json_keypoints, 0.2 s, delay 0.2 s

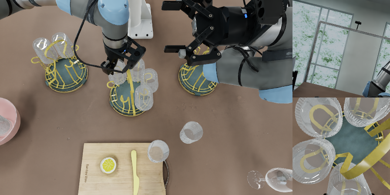R 410 -64 173, -7 -6 -100, 80 -60 -2, 67. L 565 53 542, -1 -100 0, -97 1 25, 88. Camera 834 -16 815, -40 9 -91, 7 100 7
{"right": {"points": [418.4, -57.3, 292.6, 375.4, -38.3, 174.0, 444.9, -90.3, 172.2]}, "left": {"points": [566.2, 172.9, 542.6, 512.7, 53.4, 555.4, 617.0, 52.3, 528.8]}}

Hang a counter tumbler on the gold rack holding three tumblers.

{"right": {"points": [418.3, -58.4, 279.2, 389.2, -49.9, 160.2, 430.8, -81.3, 159.2]}, "left": {"points": [566.4, 172.8, 542.8, 512.6, 53.5, 555.7, 616.9, 52.2, 529.0]}}
